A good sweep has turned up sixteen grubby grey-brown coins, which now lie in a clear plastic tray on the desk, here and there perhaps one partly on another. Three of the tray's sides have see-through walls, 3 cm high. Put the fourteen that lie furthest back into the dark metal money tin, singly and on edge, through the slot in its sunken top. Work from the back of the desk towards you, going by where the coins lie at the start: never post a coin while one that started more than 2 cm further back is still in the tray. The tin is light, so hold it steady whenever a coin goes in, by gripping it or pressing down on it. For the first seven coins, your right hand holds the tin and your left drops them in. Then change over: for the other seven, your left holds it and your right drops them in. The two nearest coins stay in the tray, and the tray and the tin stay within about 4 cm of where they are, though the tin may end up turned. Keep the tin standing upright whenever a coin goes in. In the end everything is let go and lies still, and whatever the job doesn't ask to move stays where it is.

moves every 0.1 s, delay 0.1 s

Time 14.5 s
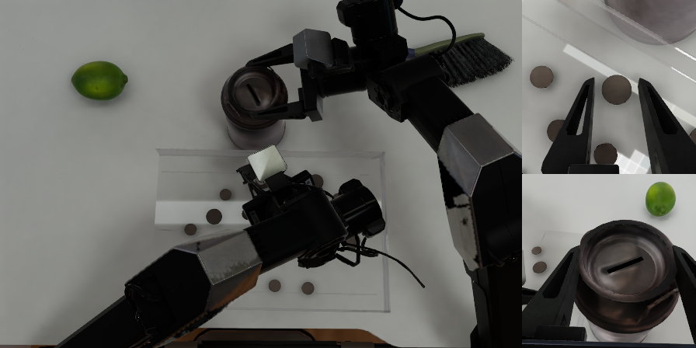C575 R496682329404525489489499599070 L500716306464570562586499551037

L501507499
L500503499
L500502499
L500502499
L500502499
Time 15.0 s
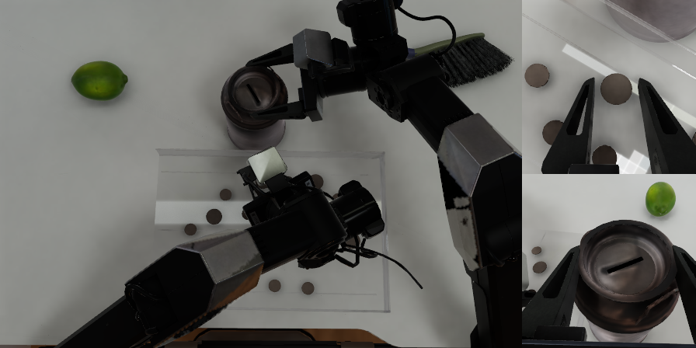C575 R496682329404525489489499599070 L500717306464570562586499551036

L501502499
L500502499
L500502499
L500502499
L500502499
L500502499
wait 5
L500502500499499500479
L500501500499499500479
L501502500499500499488
L501501500500500499492
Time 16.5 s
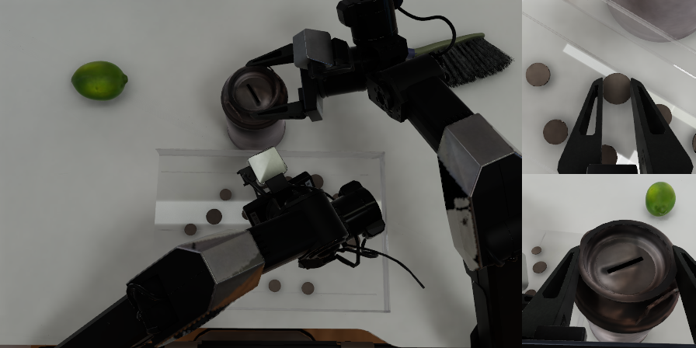C575 R496682329404525489489499599070 L500717306464570561586499551024

L500501500500500499492
L501501500499500500492
L501495500499499499490
L501490500499499498490
L499480499500495492490
